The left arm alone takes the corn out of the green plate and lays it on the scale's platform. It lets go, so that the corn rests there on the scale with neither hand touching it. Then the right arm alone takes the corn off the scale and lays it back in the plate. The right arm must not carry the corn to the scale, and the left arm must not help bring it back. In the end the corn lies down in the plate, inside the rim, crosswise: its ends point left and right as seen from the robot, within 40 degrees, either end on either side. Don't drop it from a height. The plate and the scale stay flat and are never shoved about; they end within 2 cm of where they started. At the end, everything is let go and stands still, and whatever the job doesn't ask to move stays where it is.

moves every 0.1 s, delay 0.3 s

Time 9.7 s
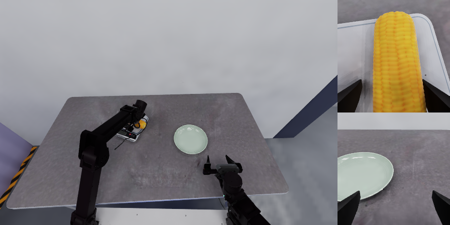C550 R559669331496528596600499504088 L448683391472584546557476578067

R435486536495480492500 L479451482502502500510
R433489535494479491500 L463451481501504500500
R434494534493478490500 L448461485500511500500
R434497534493477490500 L441471488500517500500
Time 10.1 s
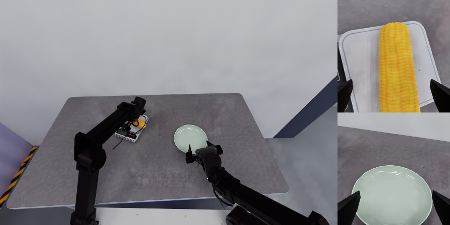C550 R536662345480533592597492524088 L447672387472584547558476578086

R434500534493478490500 L441480493500523500500
R433501533492479490500 L442482496501525500500
R435505532492480490500 L451487498502522500500
R436507532493481491500 L460491499502518500500
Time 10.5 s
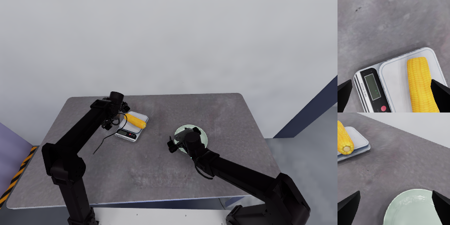C550 R510659358461544581585484550088 L426659380479584549566476571087

R436511532494484492500 L476493500502513500500
R436513531494486493500 L486494501502509499500
R444515527495491495500 L497494502502505499500
R452517523496495497500 L502494502502503499500
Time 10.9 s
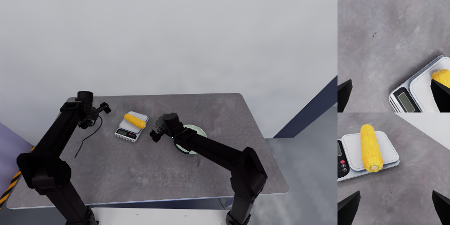C550 R485659372448554566569481570088 L405656378490585552579476556087

R467515516498498498500 L503495503
R479512510 L503495503
R491507506 L503495503
R497505504 L503496502
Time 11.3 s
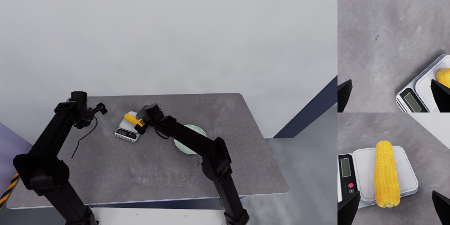C550 R464663382444559558560480578088 L402655378493585552582475552087

R499506502 L503496502
R499506502 L502497502
R499506502 L500497501
R499506502 L500498501
